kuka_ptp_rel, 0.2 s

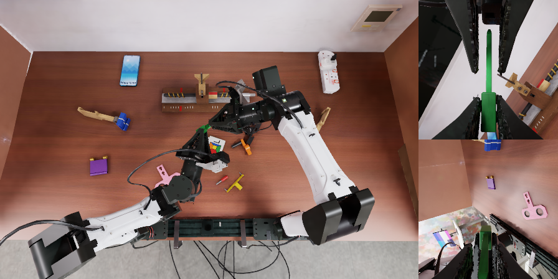R joints 18 93 84 -58 -57 33, 292 -9 279, -4 87 -50, -9 -50 -86, 17. L joints -60 70 21 52 -45 62, 269 26 260, 97 -25 4, -9 -51 -86, 11. Camera 38 5 903, 31 0 -95, 0 -100 0

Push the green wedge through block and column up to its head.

R: PTP_REL {A1 -1.51, A2 1.01, A3 1.70, A4 -3.30, A5 -0.10, A6 -2.55}
L: GRIP(0.0)
